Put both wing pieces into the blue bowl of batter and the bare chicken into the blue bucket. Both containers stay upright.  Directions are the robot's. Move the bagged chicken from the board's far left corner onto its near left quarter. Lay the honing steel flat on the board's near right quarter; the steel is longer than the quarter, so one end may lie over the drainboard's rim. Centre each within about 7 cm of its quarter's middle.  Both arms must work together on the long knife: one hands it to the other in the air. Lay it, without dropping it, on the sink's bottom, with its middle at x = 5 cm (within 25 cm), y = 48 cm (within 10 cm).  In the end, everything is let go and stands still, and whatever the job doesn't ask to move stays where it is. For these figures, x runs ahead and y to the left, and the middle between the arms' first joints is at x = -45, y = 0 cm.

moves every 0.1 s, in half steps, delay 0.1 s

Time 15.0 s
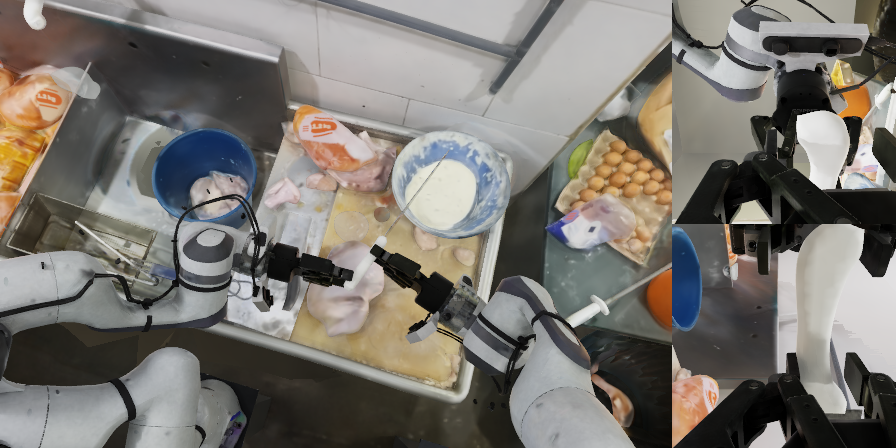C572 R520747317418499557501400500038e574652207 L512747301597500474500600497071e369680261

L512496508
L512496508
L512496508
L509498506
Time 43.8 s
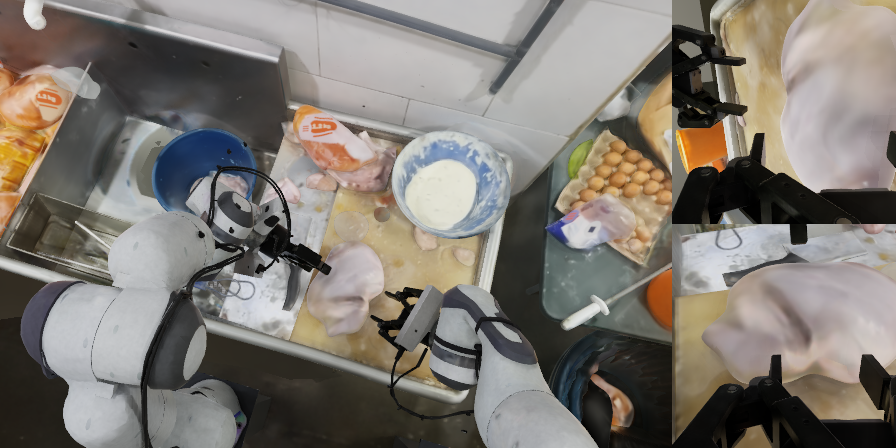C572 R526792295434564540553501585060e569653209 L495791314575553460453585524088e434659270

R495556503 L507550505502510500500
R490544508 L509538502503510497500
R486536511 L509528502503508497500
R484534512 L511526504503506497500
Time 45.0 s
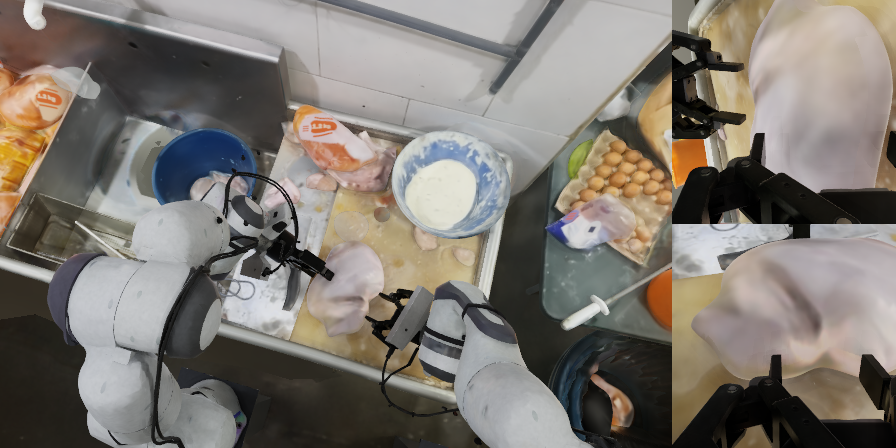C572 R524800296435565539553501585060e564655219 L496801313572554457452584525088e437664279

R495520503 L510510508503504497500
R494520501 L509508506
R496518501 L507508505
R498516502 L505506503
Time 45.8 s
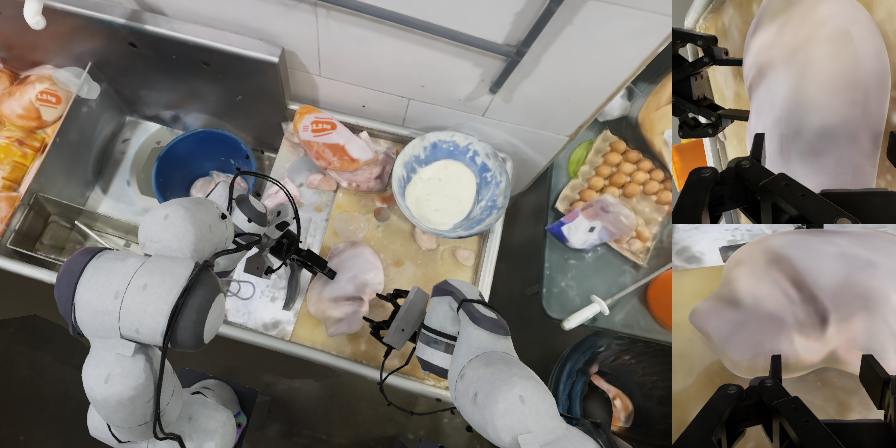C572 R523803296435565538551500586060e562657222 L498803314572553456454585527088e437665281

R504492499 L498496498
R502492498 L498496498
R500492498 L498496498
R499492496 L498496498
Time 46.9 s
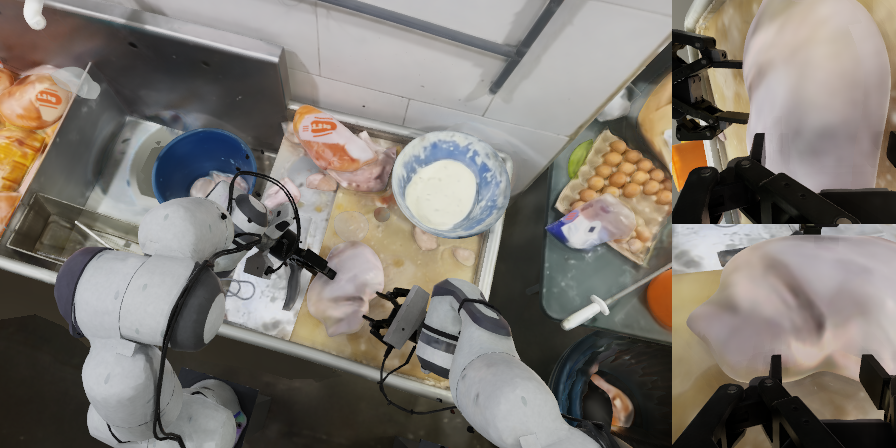C572 R522802297434564539551500586060e563656222 L498803314572553456454585527088e437665281

R487500507 L517498486
R490502508 L517498484
R491502508 L517498482
R493504508 L517498482
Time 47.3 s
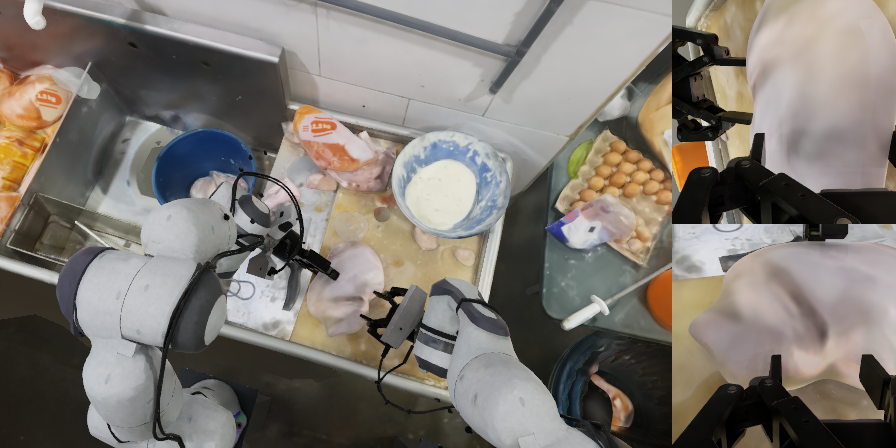C572 R521802298434564539551500586060e562656222 L500803314572553456454585527088e438665281

R495506505 L518494480
R497506503 L516490480
R497508503 L516484480
R498508502 L516472478
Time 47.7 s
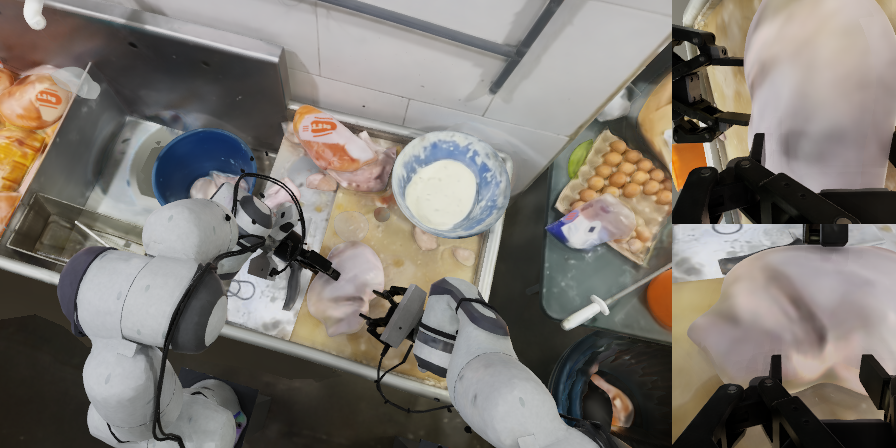C572 R520801298434564539551499586060e562656222 L500803314572554457454584527088e438665281

R500508500 L518460478
R503508497 L520446477
R507508496 L521430475
R513506493 L525420474498500500500
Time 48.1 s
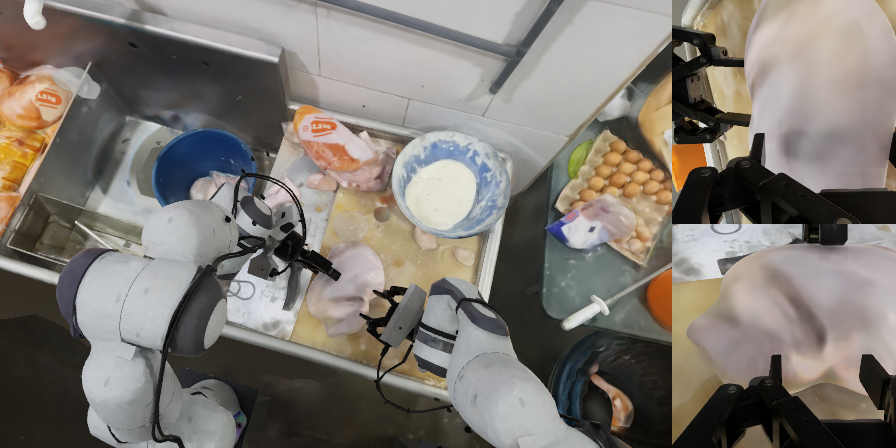C572 R521801298434564540551499586060e562656222 L500802314572555457453584528088e438664279

R516506490 L528414469499500504500
R521506485 L537412461505502513500
R525506482 L544414456509502521500
R528506478 L548418447512504528500
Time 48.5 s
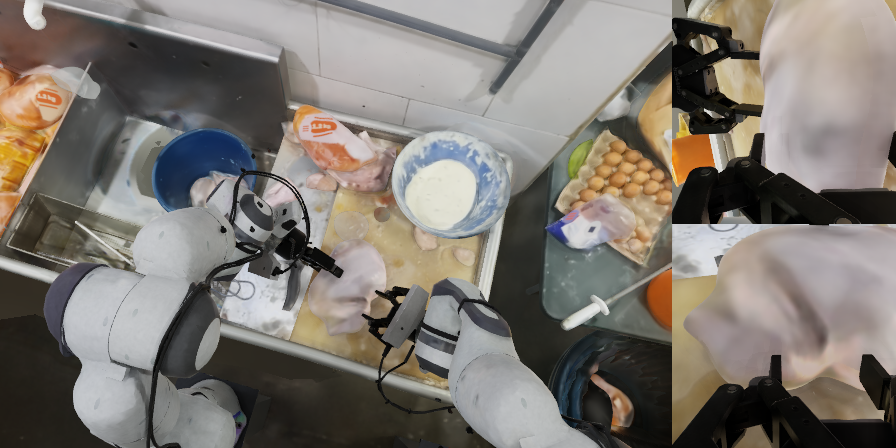C572 R522801298435564540552500585060e563656222 L502796314571558460450581529088e437660272

R531508475 L553420440513504530500
R533510473 L556426435513506532500
R533510473 L559434430513506534500
R531512471 L560444428513506534500
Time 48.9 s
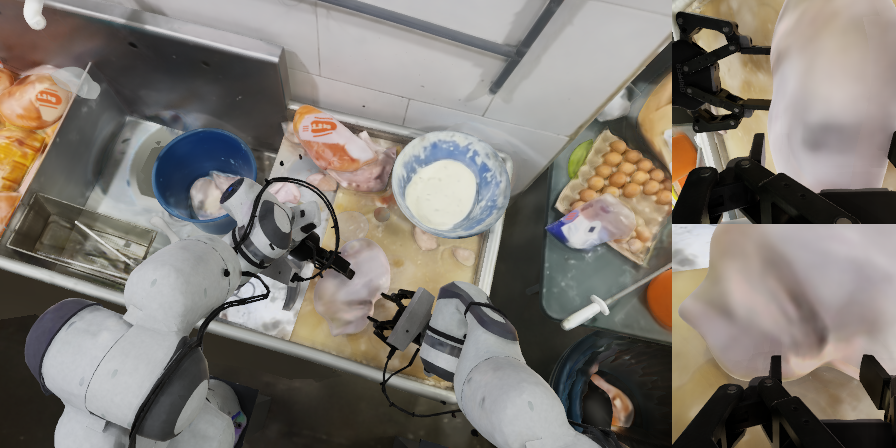C572 R525802296436565541554500584060e564656221 L507788313561572467438569537088e436655257

R529514471498494500500 L560454428514504536500
R527512472498494502500 L562462427514504536500
R525510472500492502500 L562468427514502536500
R525508472501492504500 L561476430513502534500
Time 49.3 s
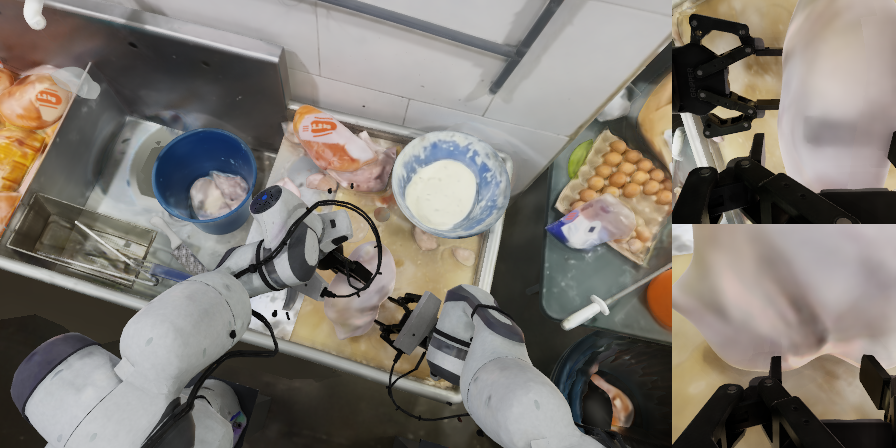C572 R530804294437566541554499584060e565656221 L516780307545586476426551544088e435652244

R525506472501492504500 L559484432513502534500
R530502469501494504500 L554494435512502536500
R536500466501494504500 L553500440512502536500
R551494462501488504500 L548508449515500540500
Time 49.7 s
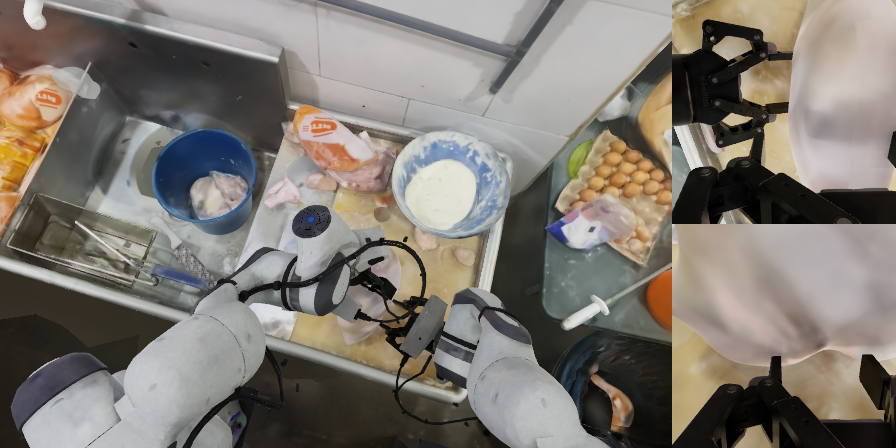C572 R533805292437566541554499584060e566656221 L523776301533593484420536548088e435652238

R563486462501482504500 L541514454517500541500
R576468465501480504500 L536518466517498543500
R583452466499480506500 L536520476517498541500
R565448468499484506500 L530520489511498532500
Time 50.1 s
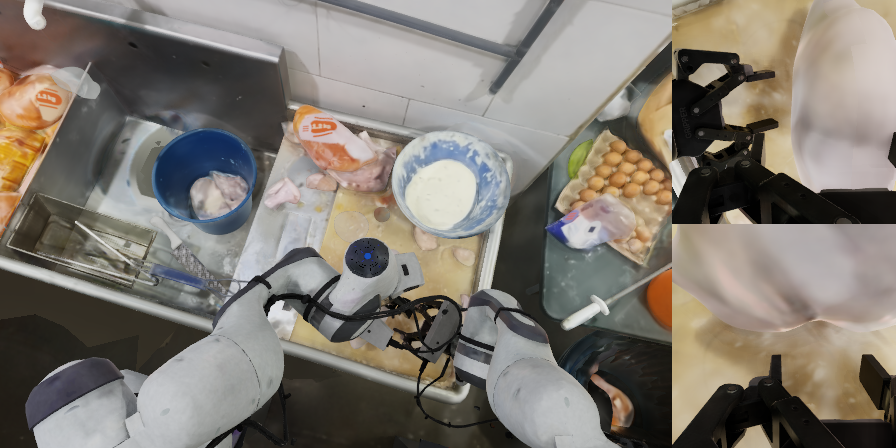C572 R542805290434567536547499589060e569655220 L527776295513599495415513551088e438652236

R558438467499484506500 L528518498511498530500
R558432463499482506500 L523520501509498531500
R559430461497482507500 L521520502511498532500
R565426462497482507500 L523518503513498534500
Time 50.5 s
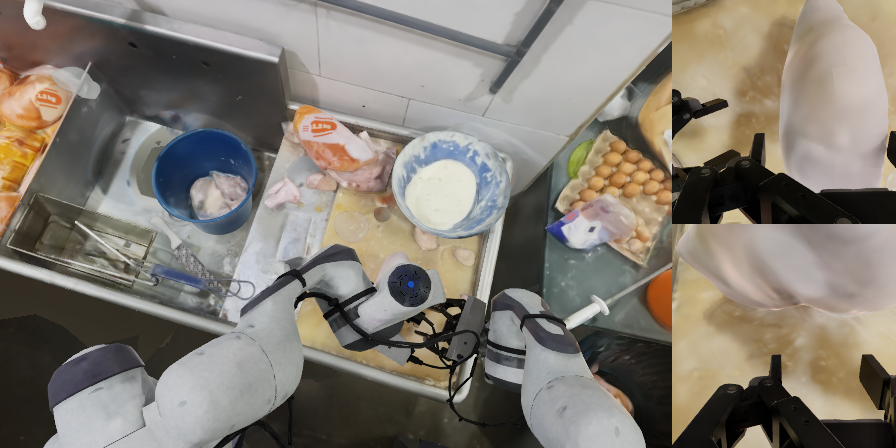C572 R554797288431566529537498593060e576653211 L530778292496600505415494552088e442653241

R569426461497482507500 L523514503513496534500
R566430463497482505500 L523514503513496534500
R548448474497488505500 L524512505509496525500
R542456477497492503500 L520510508509496523500
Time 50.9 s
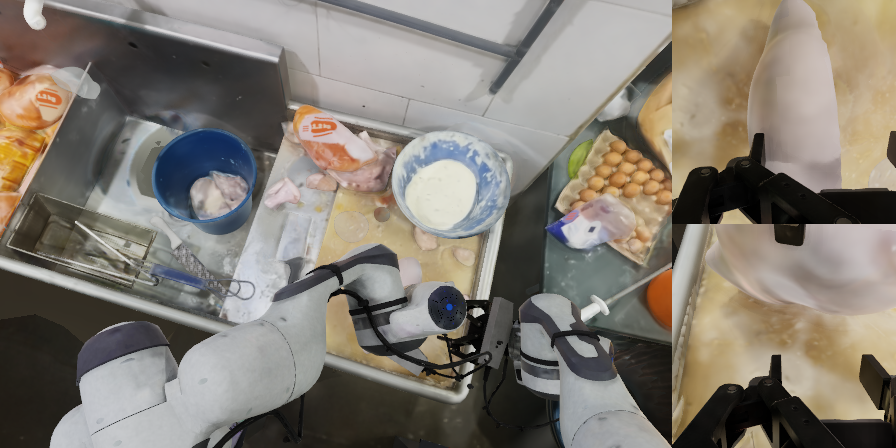C572 R563788285428565524530498595060e579652202 L531779291483598512416479551088e446654246

R536464476494494501500 L513510514511496524500
R536468476494496501500 L506508517511496524500
R536468478494498501500 L506508517511498524500
R528474478495498503500 L504510518508498519500
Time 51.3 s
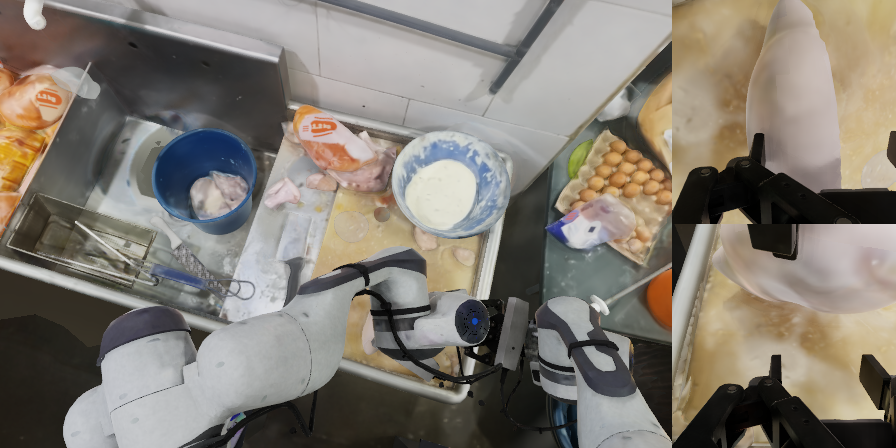C572 R568784284428565523528497596060e581652197 L532779291474595516419470549088e450656250

R524476479495498503500 L500510518510496518500
R520478477495498503500 L496510521510496518500
R520480477492498502500 L492508522512496520500
R520480477492498502500 L490508522511496522500
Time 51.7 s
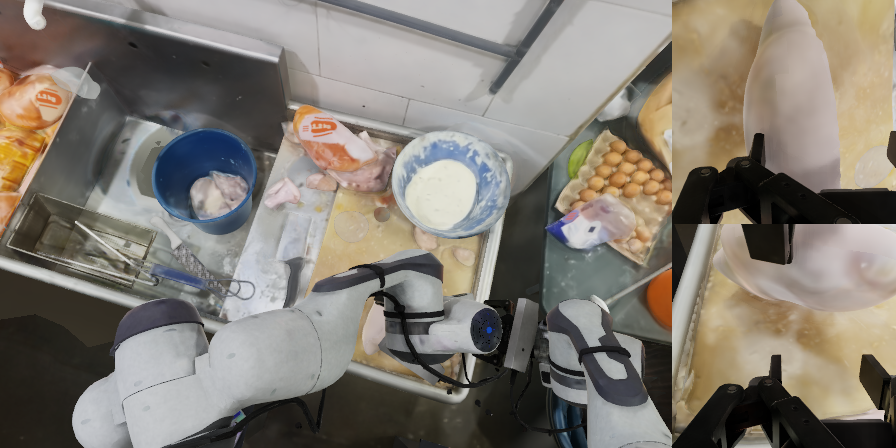C572 R571782283427564524529497596060e581652195 L533779290469593520421463549088e453658253

R520480477492498502500 L490508522511496522500
R518480480494498501500 L489510525510496520500
R518482478494498501500 L487510525510496520500
R514486479494498501500e493500487 L487512525510496516500
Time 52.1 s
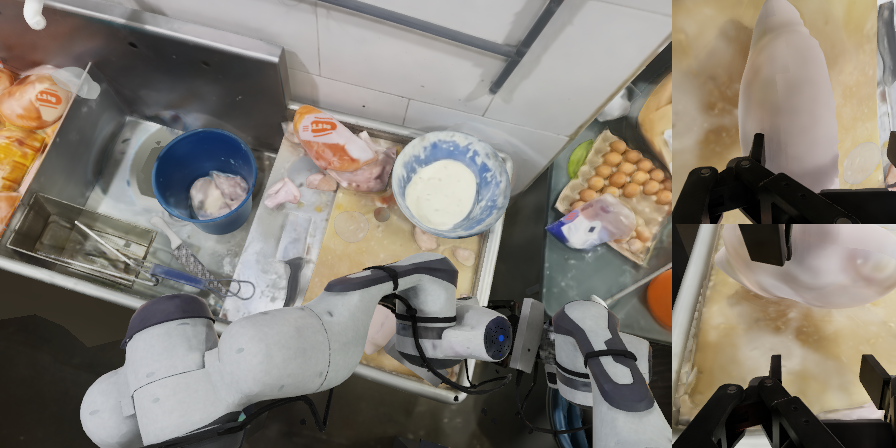C572 R573780283427565524529497596060e581652193 L533778291463590523423456547088e455659254

R510488479492498502500e494500489 L487512525507496513500
R508492480492496502500 L489514525506496511500
R504494481492496502500 L489516525504496509500
R504496481492496500500 L489516525504496509500
